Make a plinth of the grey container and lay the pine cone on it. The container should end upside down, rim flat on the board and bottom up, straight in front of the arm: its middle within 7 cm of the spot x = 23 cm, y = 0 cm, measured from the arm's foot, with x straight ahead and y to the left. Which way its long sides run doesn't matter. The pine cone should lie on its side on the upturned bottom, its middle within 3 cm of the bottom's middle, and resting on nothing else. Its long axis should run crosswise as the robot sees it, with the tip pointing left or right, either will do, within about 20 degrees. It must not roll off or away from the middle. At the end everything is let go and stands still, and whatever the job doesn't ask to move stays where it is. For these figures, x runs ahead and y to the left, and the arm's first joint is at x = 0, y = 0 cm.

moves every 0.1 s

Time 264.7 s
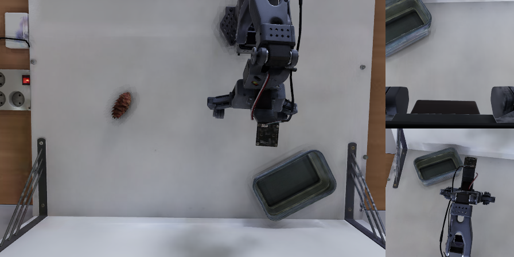C594 R527655241495585448400497506099

R503498496500503497495
R504498494502508494495
R511497485504515488485
R516497478506521483486
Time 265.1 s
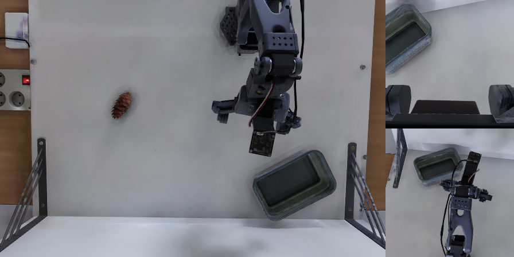C594 R530652236497585448403510521093

R522501473508524482476
R526506472509526481480
R528514473510526483474
R530518474510526484481
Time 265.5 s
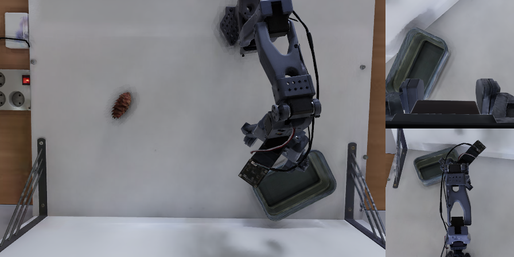C594 R541653224504589454424533557068

R529523480511525486477
R528525483510524487483
R521522490509518492484
R514518496507511495490
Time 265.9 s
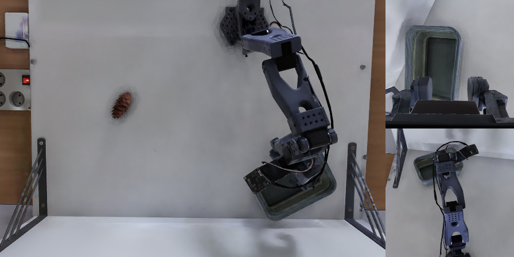C594 R550660217508592460449538577050

R506511500505506498494
R501506502503502500500
R499502501
R499503502
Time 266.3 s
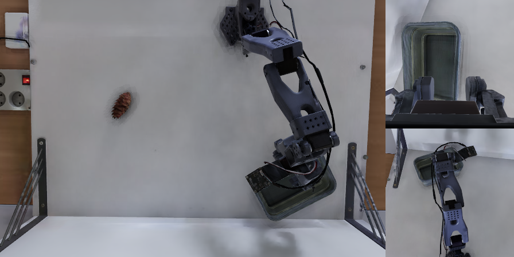C594 R552662217508592462452537580044

R499503502
R499503502
R499503501
R499502501
hold
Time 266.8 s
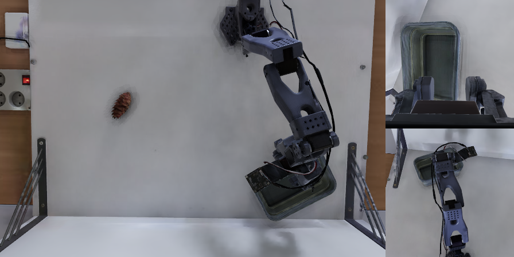C594 R552662217508593463453536580044

hold
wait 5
R500503500
R500506499502500500500
R500512497503500501500
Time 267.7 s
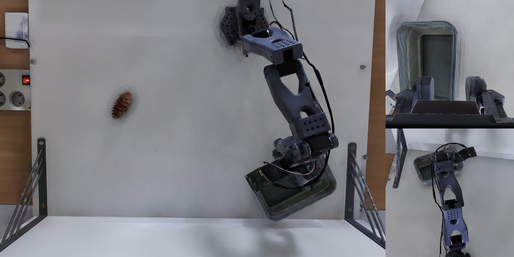C594 R552664217507594466453534581044

R501516496503500501500
R500512498
R501508496500500500494
R501508497501500500494
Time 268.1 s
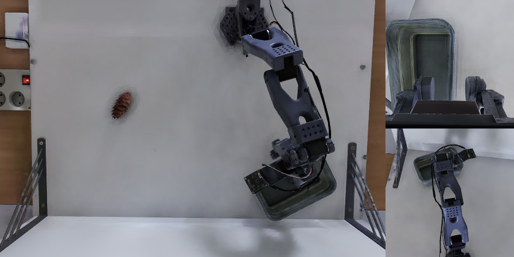C594 R552669217506595469452530583042

R501509498501500500495
R500507498501500500500
R500505497
R500508498
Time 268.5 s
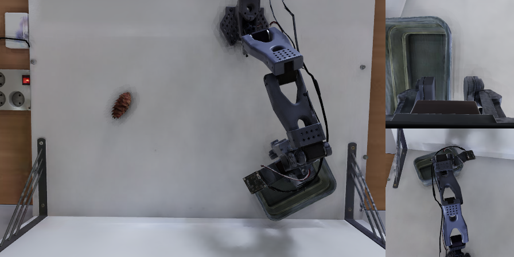C594 R552672216505596471453528584039

R501507498500500500500
R500505498
R500503499500500500461
R500501499500500500461
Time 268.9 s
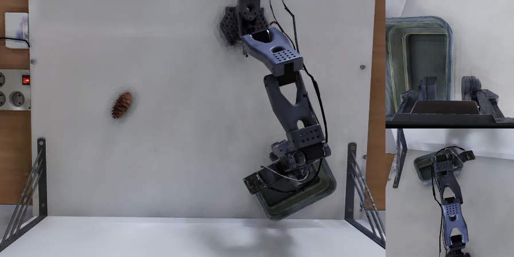C594 R552673216505596471453528584024

R500501499500500500468
R500501499500500500485
R501500498499500500494
R500500499499500500494
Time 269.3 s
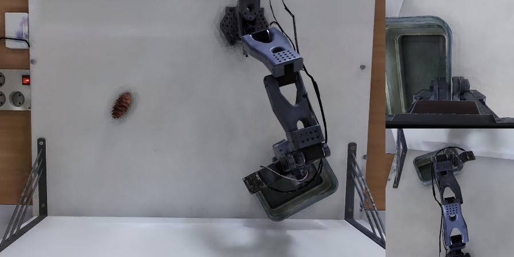C594 R552673216505596472453527584007

R500500499499500500494
R501499498
hold
hold
hold
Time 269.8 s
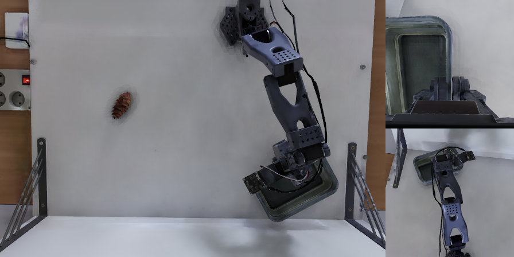C594 R552673216505596472453527584007

R500494500
R499489502
R498479506498503499494
R497469507496505497494
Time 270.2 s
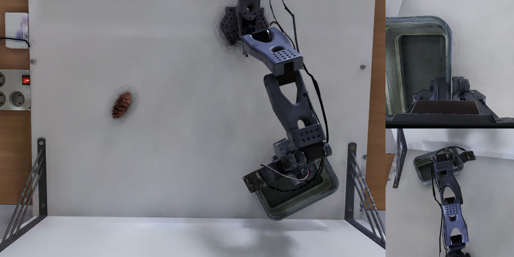C594 R552670217505596472455527585007

R495463503492516493494
R493466499490526488494
R492469496487533484494
R489470493486539480494
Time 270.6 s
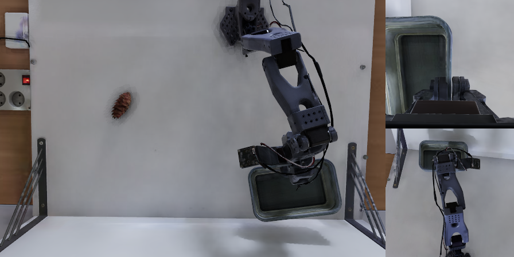C594 R551660218508591460489540591007

R488471494486539477494
R488471495486538476494
R487474494486537474494
R487478493486536472494
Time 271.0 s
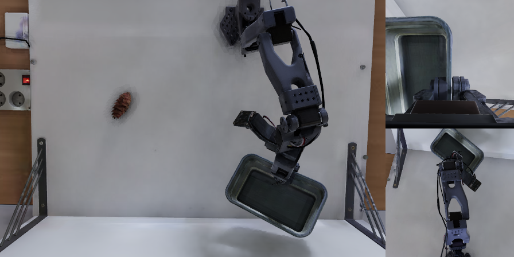C594 R546651215510579440560543567007

R487482492485535471494
R487484491485533469494
R487485492486531468494
R486486494486529466494
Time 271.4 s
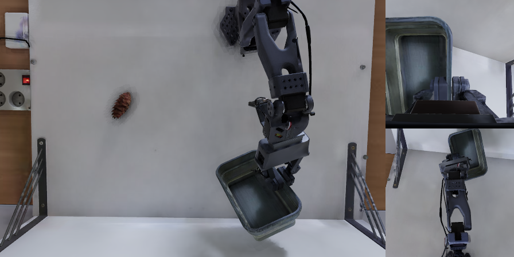C594 R542647211510562423597512522007

R486485496485528465494
R485486498486526464494
R485487497485523464494
R485490496485521464494
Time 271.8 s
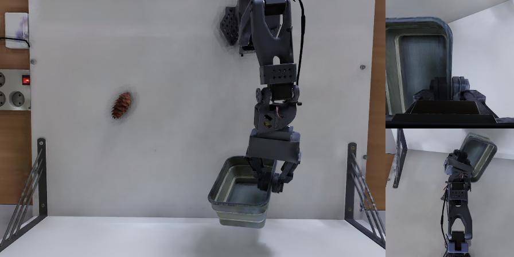C594 R538643209508543410591460489007

R486496494486518465494
R487500491486515466494
R487503492486513467494
R487510494489511467494
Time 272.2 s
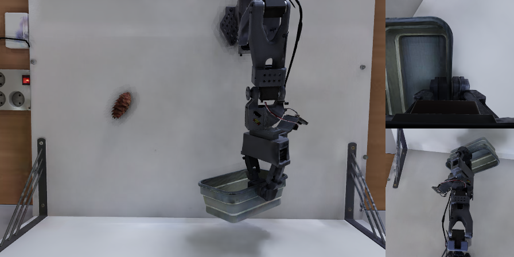C594 R534643206505521402555418485007

R487509498489509467494
R486507502488508466494
R488508504488506472494
R489510505490504477494
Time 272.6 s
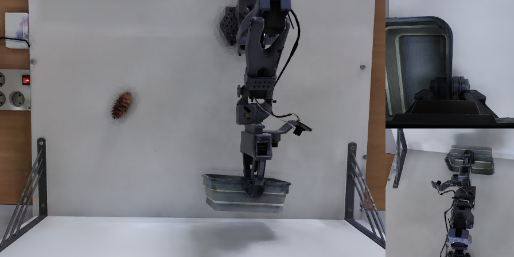C594 R530646206501502400511401498007

R493513504492502486494
R495516503493501494494
R497519501496501498494
R497520501
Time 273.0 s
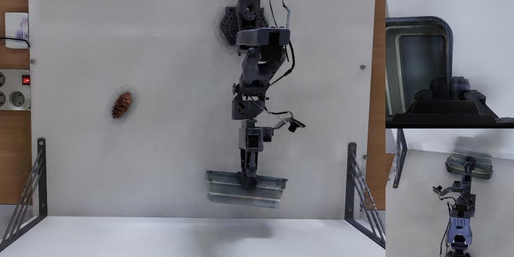C594 R529653208501495400501400505007

R497516500
R497512499
R498510500
R498510500
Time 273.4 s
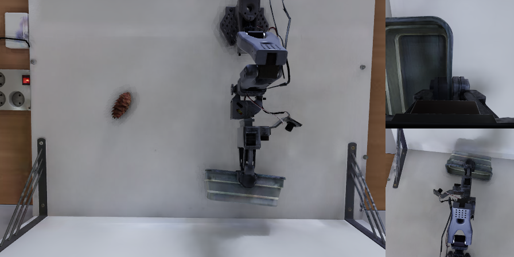C594 R529655208501490401501401510007

R498509500
R498508500
R498507500
R498507500
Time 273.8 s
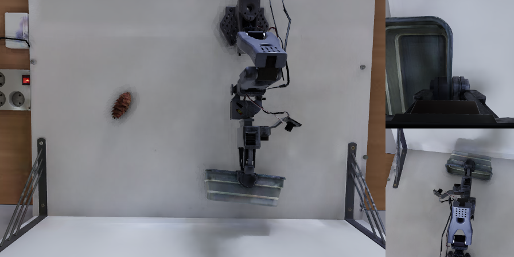C594 R529655208501489401501401511007

R497506500
R498506500
R498506500
R498506500
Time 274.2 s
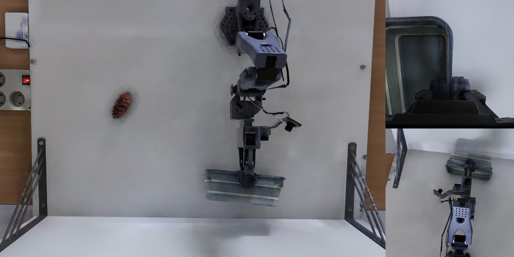C594 R529655208501488401501401512007

R498505500
R498504500
R499504500
R499502500
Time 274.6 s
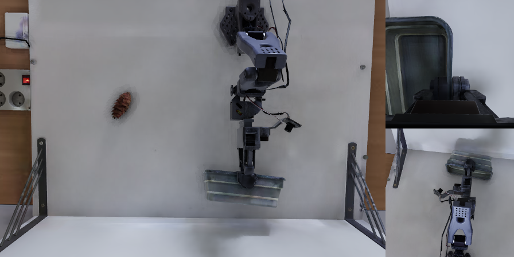C594 R529655207501488401501401512007

hold
hold
R500501500500500500514
hold
R500502504502500500500
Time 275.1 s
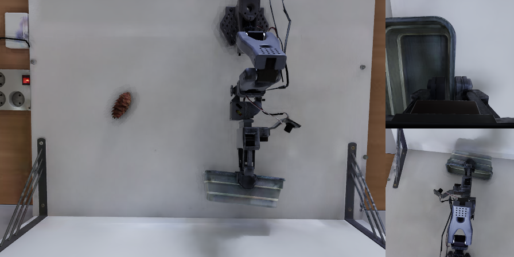C594 R528656207501489401501401511013

R500501507503500500496
R501500512506500499500
R502501516508500499500
R503503519509499499504
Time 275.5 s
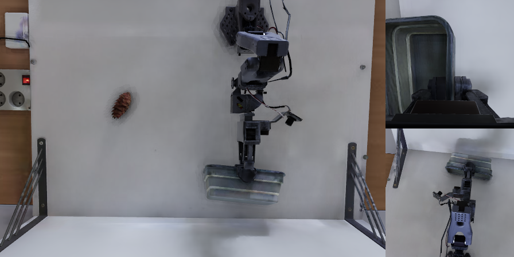C594 R528656211500498400501400502012

R503505520510499499506
R504507520511499499510
R504506519510499498508
R505506518509499498512
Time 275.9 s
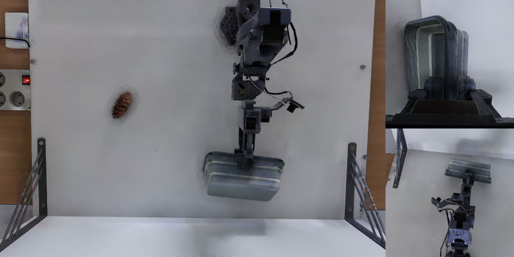C594 R528660219500514401499401486021

R505505516509499498510
R505501511506499499519
R504497507502498499515
R504492502500499499529
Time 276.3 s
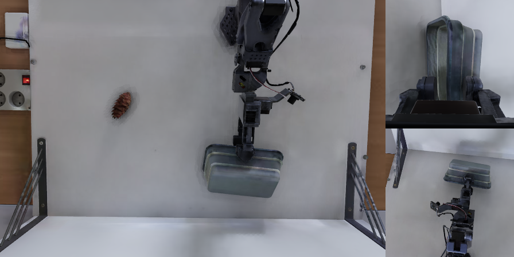C594 R528665223499529404498404471039

R504487497499499499523
R504483492496499500534
R503482490495499500526
R503487489497499499530
